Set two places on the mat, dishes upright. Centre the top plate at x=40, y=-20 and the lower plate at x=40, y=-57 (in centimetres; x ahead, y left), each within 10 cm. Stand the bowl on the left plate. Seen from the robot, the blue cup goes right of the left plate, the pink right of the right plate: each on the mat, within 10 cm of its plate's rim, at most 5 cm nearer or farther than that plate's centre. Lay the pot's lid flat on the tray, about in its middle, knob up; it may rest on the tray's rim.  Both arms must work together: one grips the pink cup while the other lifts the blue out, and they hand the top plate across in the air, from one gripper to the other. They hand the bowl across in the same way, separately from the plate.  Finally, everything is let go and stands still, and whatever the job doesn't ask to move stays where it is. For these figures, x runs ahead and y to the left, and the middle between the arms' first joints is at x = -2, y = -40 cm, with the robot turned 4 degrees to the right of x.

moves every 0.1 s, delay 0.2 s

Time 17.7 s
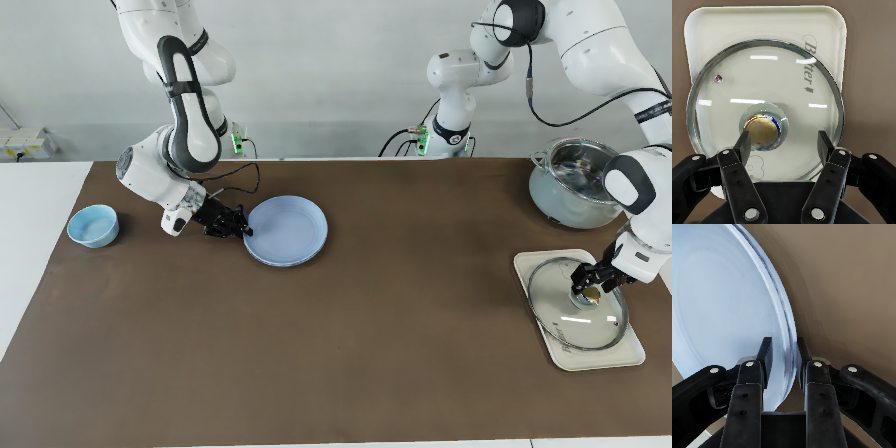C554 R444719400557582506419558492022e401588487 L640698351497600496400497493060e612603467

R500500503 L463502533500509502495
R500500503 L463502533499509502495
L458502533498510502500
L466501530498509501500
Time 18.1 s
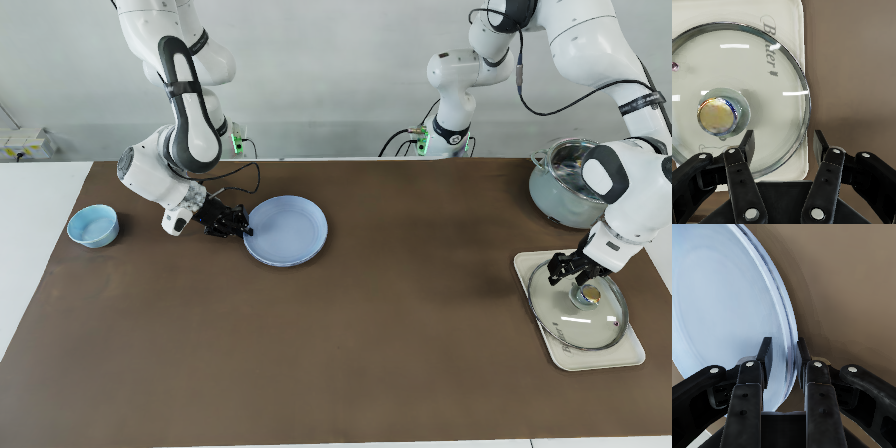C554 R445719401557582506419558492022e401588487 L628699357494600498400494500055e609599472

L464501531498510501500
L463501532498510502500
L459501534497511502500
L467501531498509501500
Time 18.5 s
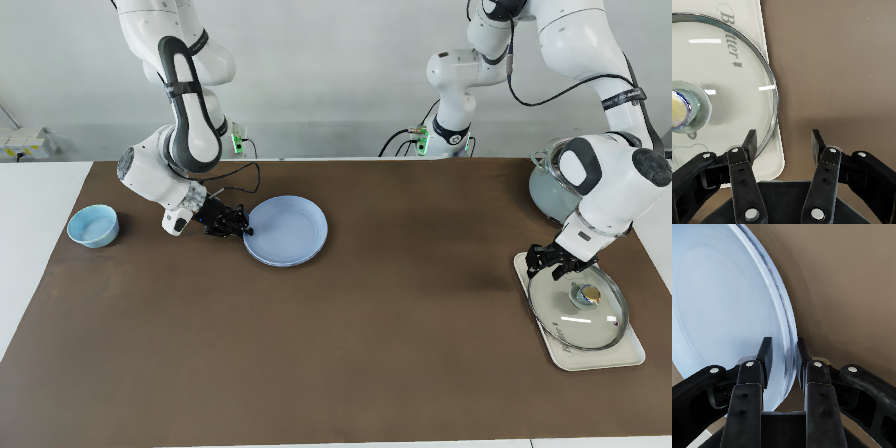C554 R445719401557582506419558492022e401588487 L617699361491600497401491507055e606596477

L466501532498509501491
L464501532498510502491
L459502533497511502492
L467502529497510501500
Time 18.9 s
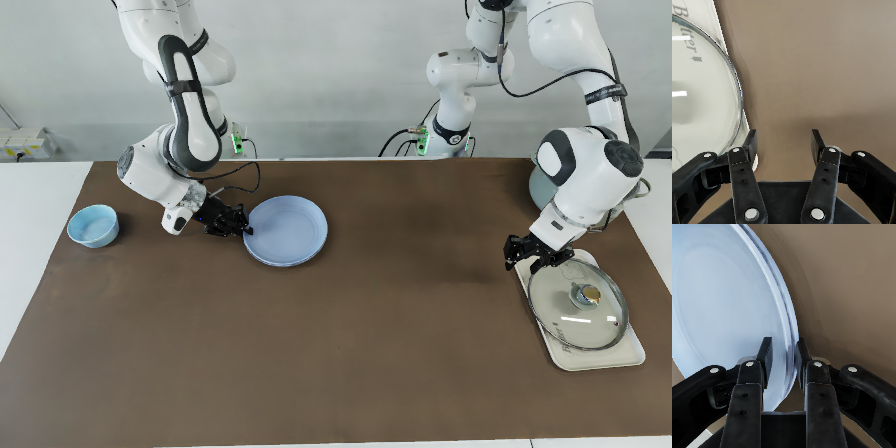C554 R445719401557582506419558492022e401588488 L605699365488599496402489513046e604593481

L466502531497510501495
L465501531497510502495
L460502533497511502500
L469501530498509501500
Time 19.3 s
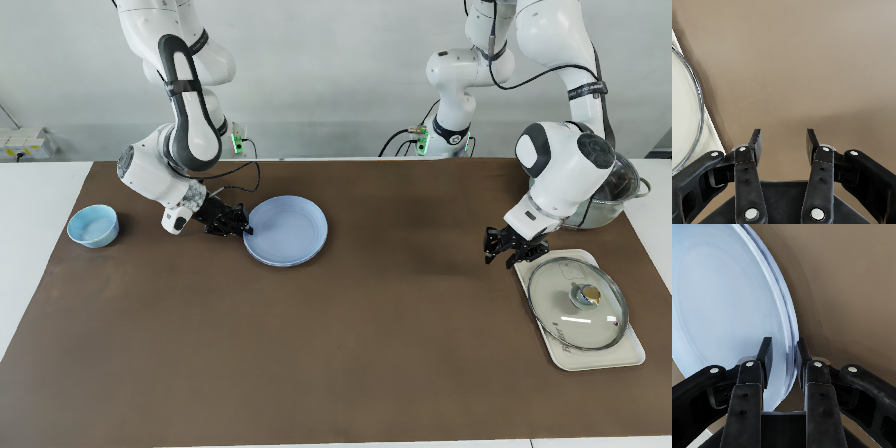C554 R445719401557582506419558492022e401588488 L594700370485599495403486521041e602591485

L467502530498509501500
L466502530497510502500
L461502532497511502500
L470502529497509501500
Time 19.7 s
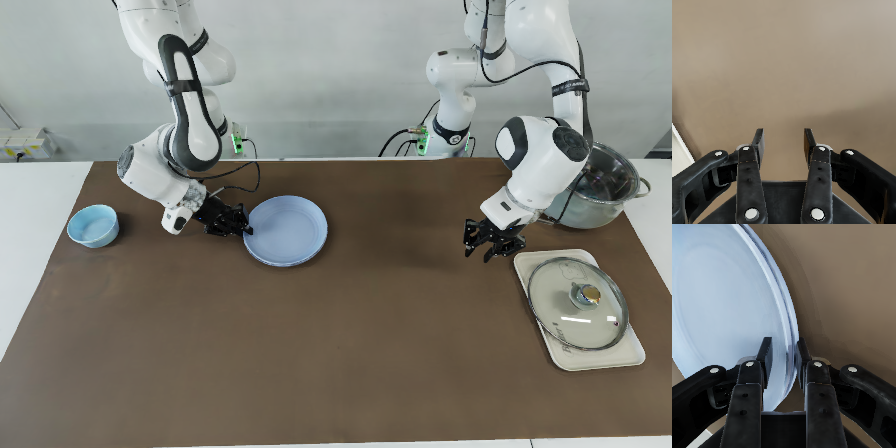C554 R445719401557582506419558492022e401588488 L582700374482598495405484527041e600590489

L469502530497509501491
L467502530497510501491
L463503532496511502492
L471502529497509501500
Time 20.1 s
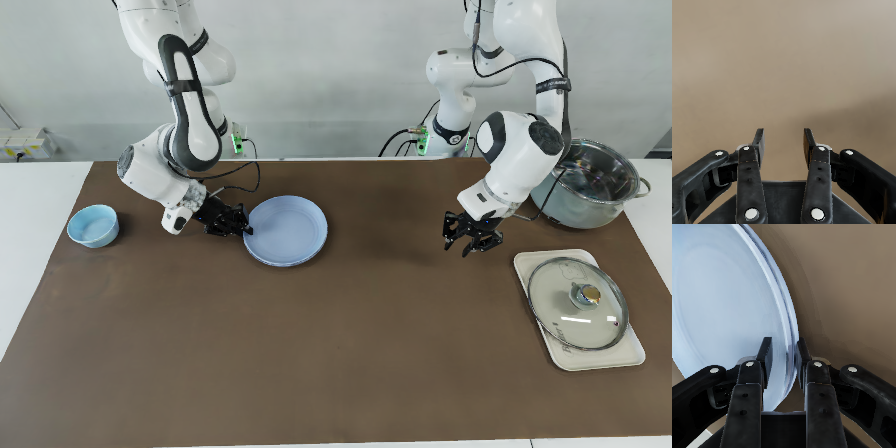C554 R445719401557582506419558492022e401588488 L571701379478597494408481534032e598589492

L470502529497510501495
L469502530497510501495
L464503531496511502500
L472503528496509501500
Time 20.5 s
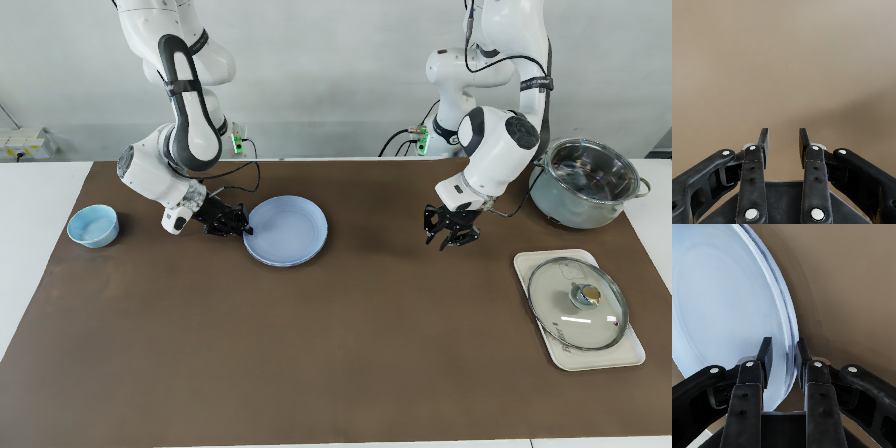C554 R445719401557582506419558492022e401588488 L559701383475597495411479541027e596589494

L471503528496509501500
L470503529496510501500
L465503530496511501500
L473503527497509501500
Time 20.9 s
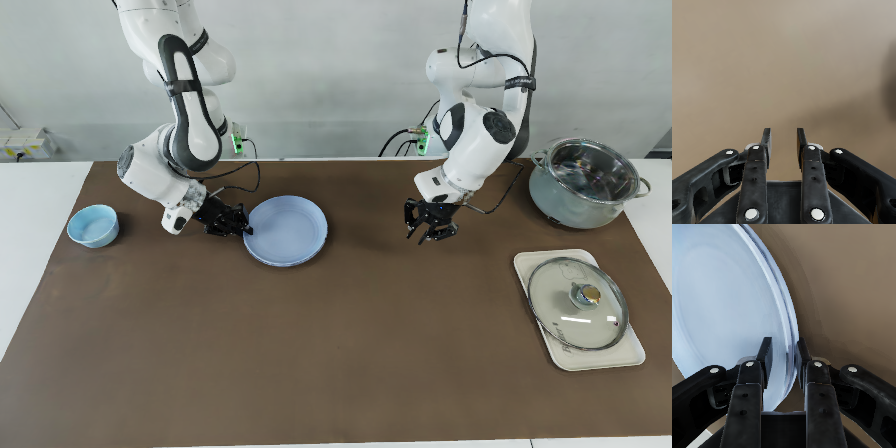C554 R445719401557582506419558492022e401588488 L548702388472596495415478547027e595588496

L472503528497509501491
L471503528496509501491
L467503529496510501492
L474503526496509501500
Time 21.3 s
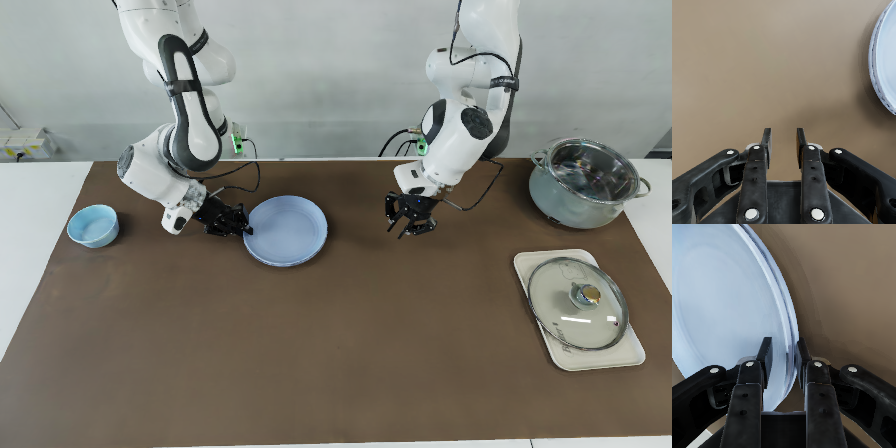C554 R445719401557582506419558492022e401588488 L536702393469595495419476553018e593588497

L473503526496510501495
L472504526496510501495
L467505527496510501500
L474505524496509501500
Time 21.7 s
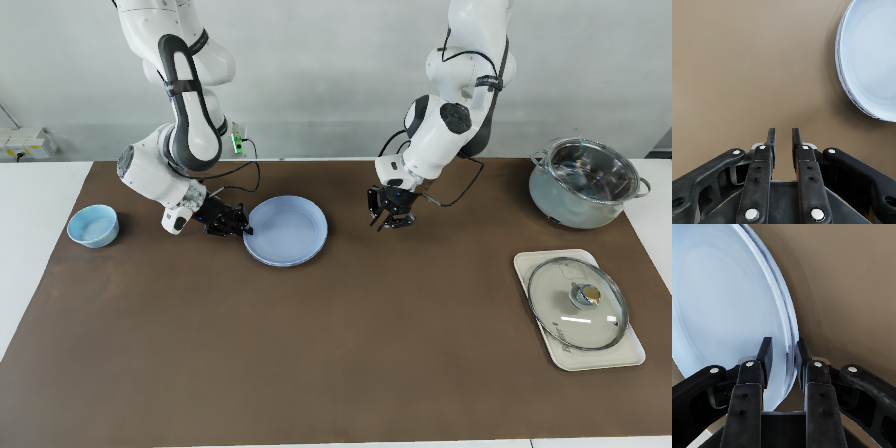C554 R445719401557582506419558492022e401588488 L525702398466594496424475559013e591588497

L472508523496509501500
L470512521497509501500
L465515521497509501500
L473514517497508501500
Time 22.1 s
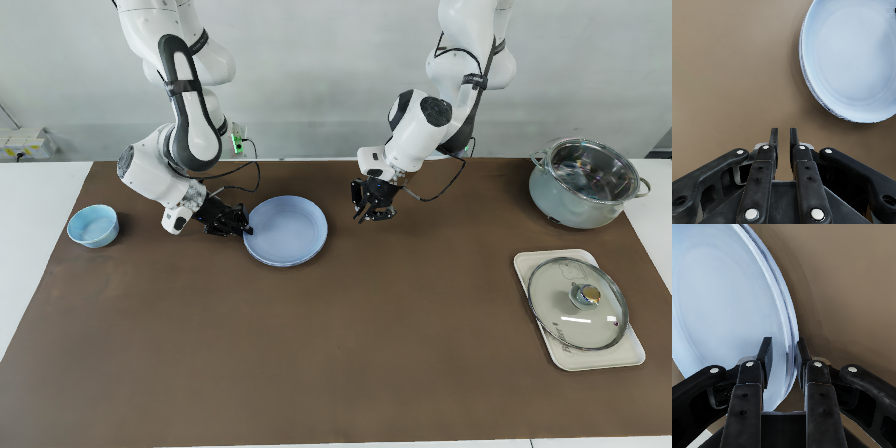C554 R445719401557582506419558492022e401588488 L514702403463593496428474565013e589588498

L472521511498506500500
L472527505498505500500
L477524502498504500500
L479524500499503499500
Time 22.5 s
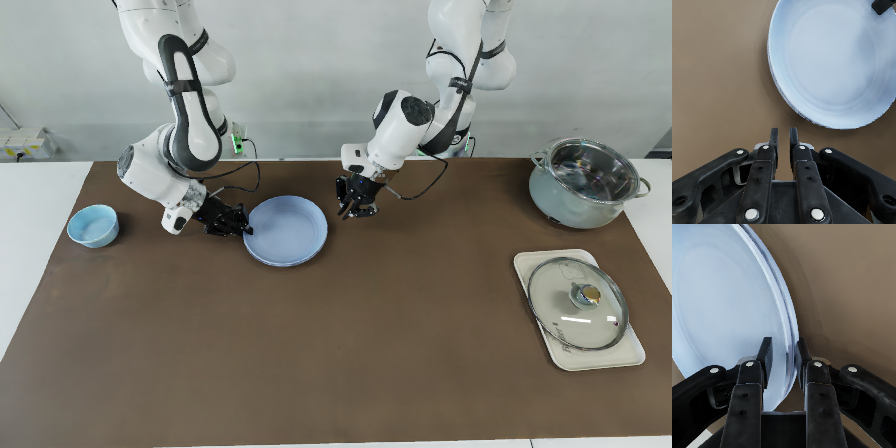C554 R445719401557582506419558492022e401588488 L505706407462592496431474568013e587590495

L482521499
L486517499
L489514499498502498500
L492512500498502497500
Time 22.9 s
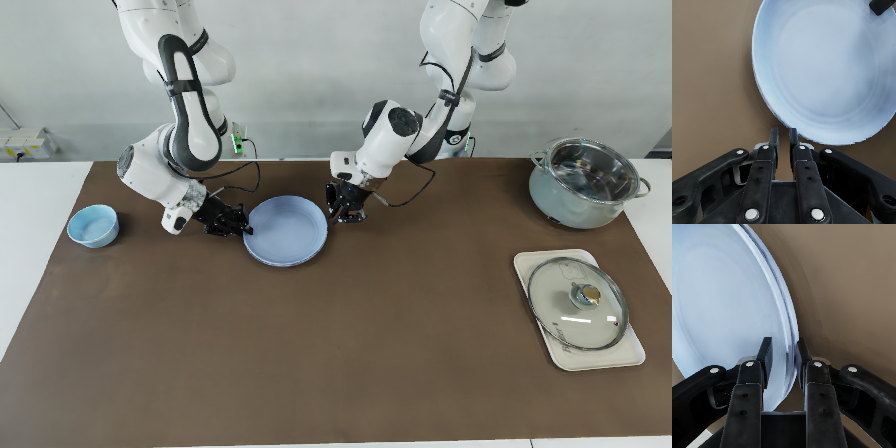C554 R445719401557582506419558492022e401588488 L499711406460592497433473569013e585592489

L493511500498502497500
L493510501498502497500
L493511501498502497500
L493511501498502497500
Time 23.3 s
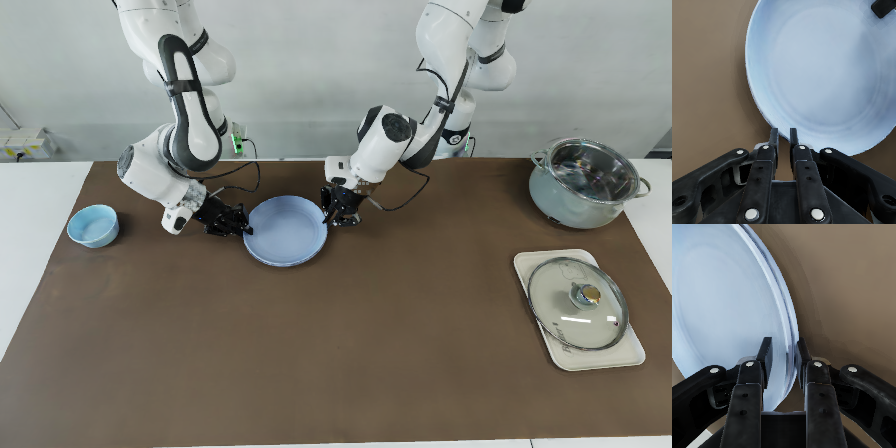C554 R445719401557582506419558492022e401588488 L496714406460592497433473569013e584593486

L493512501498502497500
L493512501498502497500
L491514502498502497500
L490516502498502497500
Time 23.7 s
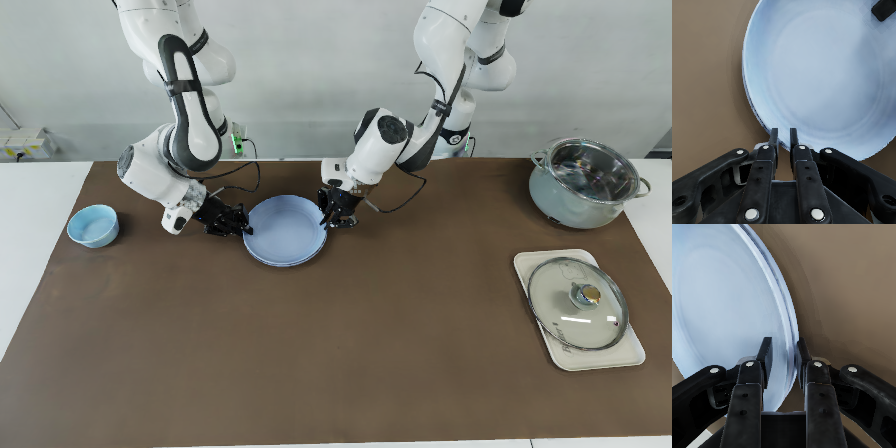C554 R445719401557582506419558492022e401588488 L495714405460592497432473569013e583594485

L489518503499502498500
L491517503499502498500
L491518504499502497500
L490520504499502497500
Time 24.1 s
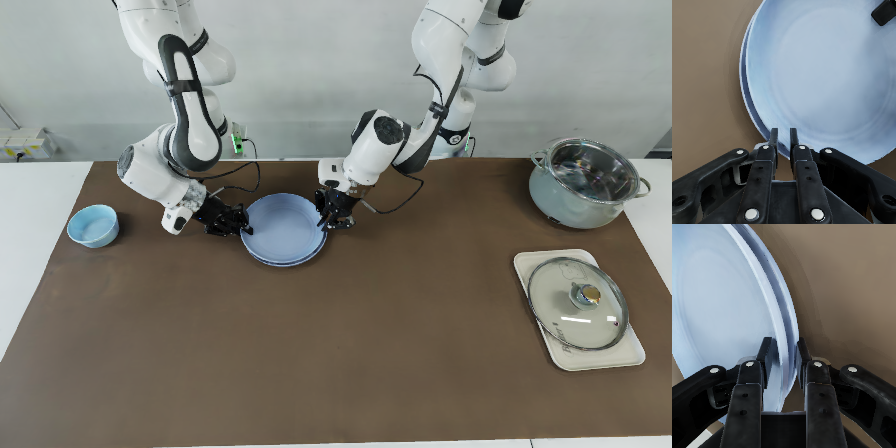C554 R445719401557582506419558492022e401588488 L493715405460592496432474569013e582594484

L490520504499502497500
L491520504499503498500
L492520505500503498500
L493520505500503497500
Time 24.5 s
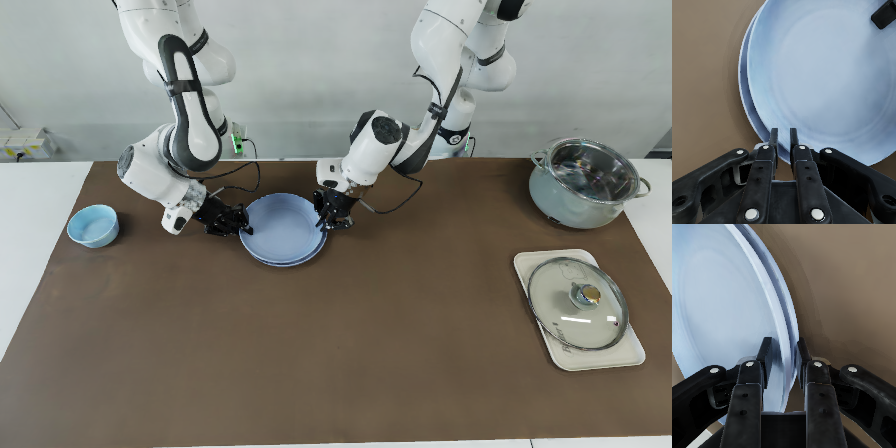C554 R445719401557582506419558492022e401588488 L492715404461592496432474568013e582595483

L493519505500503497500
L493519505500503497500
L494520505500503497500
L494520506500503497500
L494520506500503497500
R496496500501500501506 L496516505500503497500
R491491501501500502506 L497512504500503497500
R487487502502500502510 L498508502500503497500
R483483504502499503505 L500504501500503497500
R484483505502499503505 L500504502500503497500
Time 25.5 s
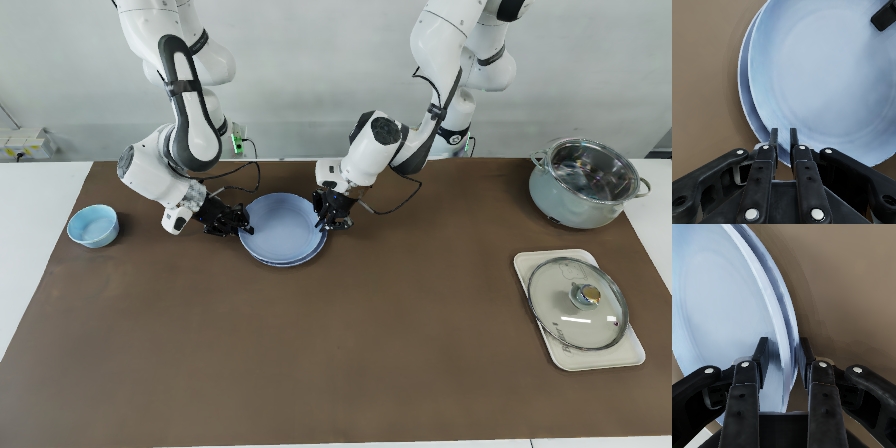C554 R444719401557582506418557493027e401588488 L492715404460592496432474568013e582595483

R487484506 L501505504500503497500
R490485507 L502506504500503497500
R491487508 L503506505500503497500
R491488508501498501468 L503506505500503497500
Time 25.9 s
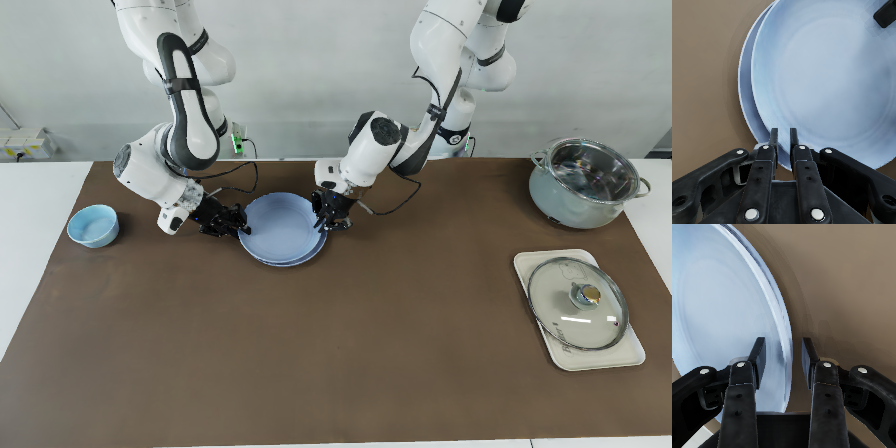C554 R443717400555583506417556494032e401588488 L491715403460592496432474568013e582595482

R491488508501498500468 L503506505500503497500
R491488508501498500469 L503506505500503497500
R491488508501498500485 L503506505500503497500
R492488508501498501492 L503506505500503497500
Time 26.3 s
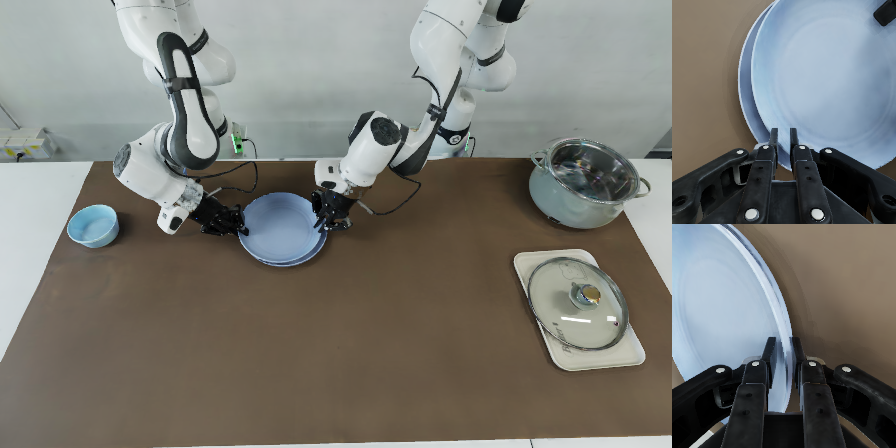C554 R442717400555583506417556494008e401588489 L491715403460592496432474568013e582595482

R492488508501498501492 L503506505500502497500
R492489507501499501492 L502505505
R492490506 L502505504
R492491505 L502505504
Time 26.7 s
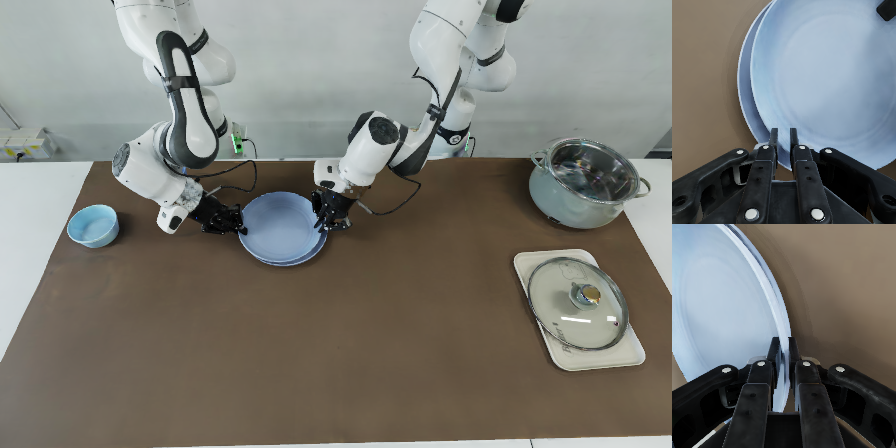C554 R442717401555583507417556494008e401588489 L491715403461592495433476570013e581595483

R492492505 L502505504
R492492505 L502505504
R492492505 L502505504
R492492505 L502505504
R492492505 L502505504
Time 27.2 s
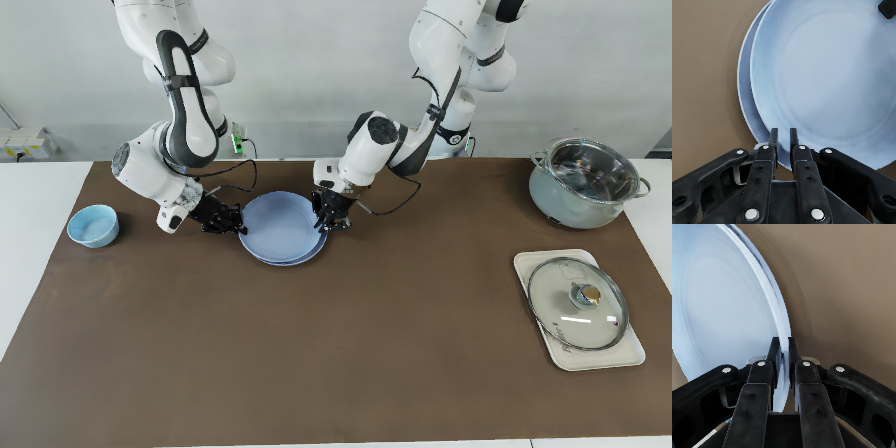C554 R442716401555583507417556494008e401588490 L491715403462592495433476571013e581595483

R492493504 L502504504
R493494503 L502504503
R495497502 L502503502
R498500503 L502501500
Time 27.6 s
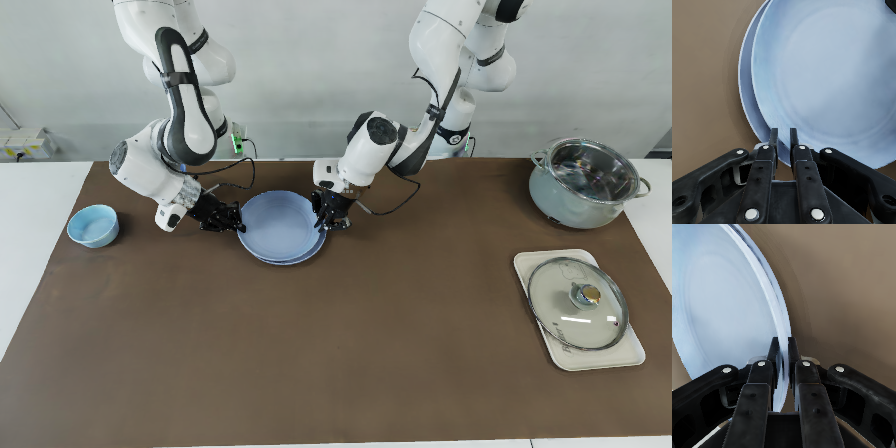C554 R441714401555583508417555494008e400587491 L491716404462593497433475570013e581595483

R498502502 L502501500
R498502502499500500514 L502501500
R498502502499500500511 L502501500
R498502502499500500511 L502501500
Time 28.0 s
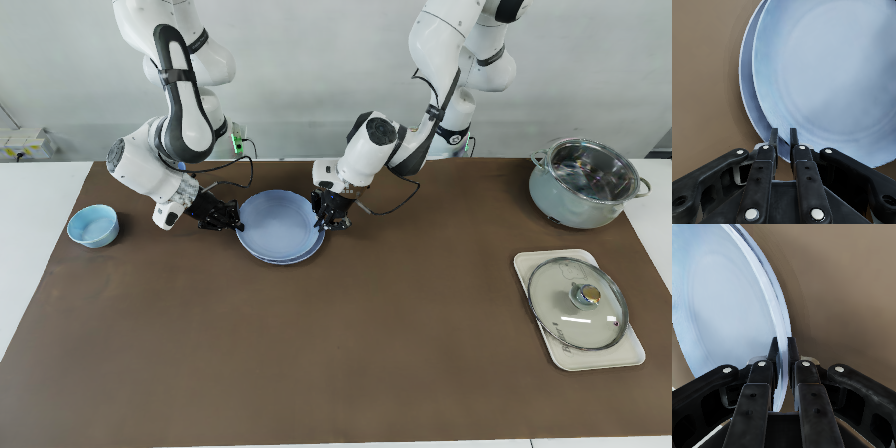C554 R441714402555583508417556494008e400587492 L491716405462593497433475570013e581595482

R500503502 L503501499
R502503503 L503501499
R504504503 L503501499
R504503503 L502501499
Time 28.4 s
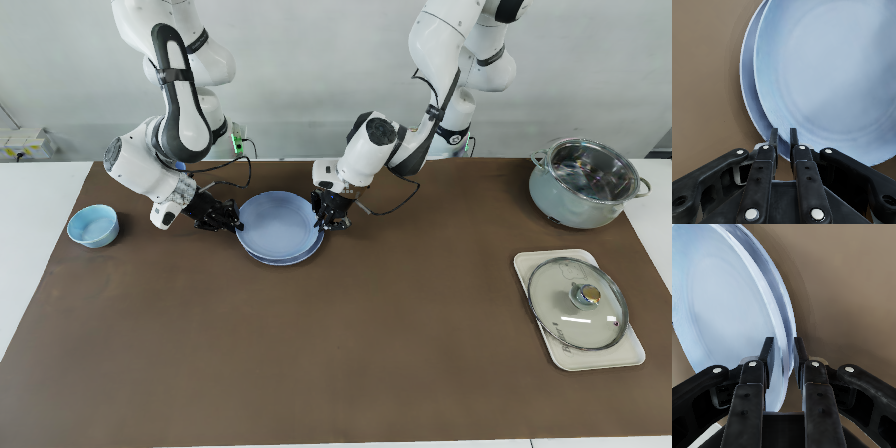C554 R439714401555583508417556495018e400587492 L491716405462593497433475570013e581595482

R504503502 L502501499
R504503502 L502501499
R504503502 L502501499
R504503502 L502501499
R503501502500499500514 L502501499
R501499501499499500514 L502501499
R501499501499499500513 L502501499
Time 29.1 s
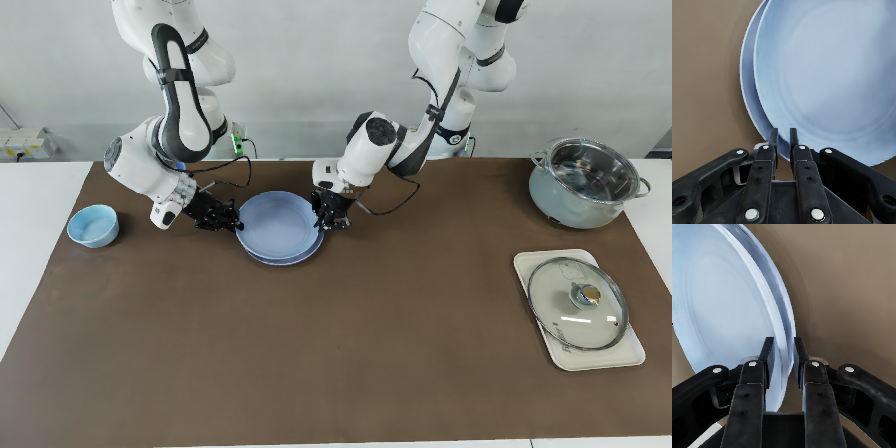C554 R439714402555583508417556495019e400587492 L491716405462593497433475570013e581595482

R501499501 L502501499
L502501499
L502501499
R501501501500499500468 L502501499
